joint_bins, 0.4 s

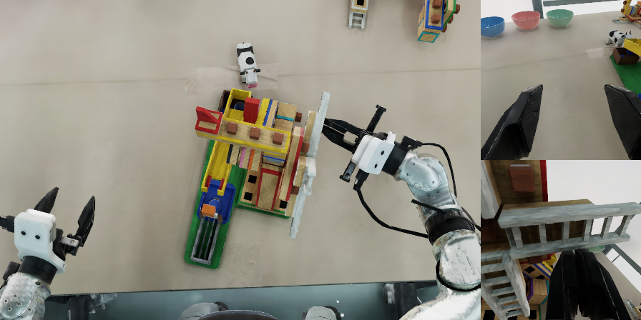R joints -68 -63 92 35 80 -58 40, 372 -122 183, 49 87 1, 76 -43 49, 3. L joints 12 44 49 -40 -55 54 -20, 267 250 164, 93 -26 -26, -27 -96 2, 55. Camera 78 5 928, 31 -1 -95, -2 -100 0

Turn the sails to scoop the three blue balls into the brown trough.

100 56 136 22 97 154 82 8 128 128 128 128 128 128 128 171
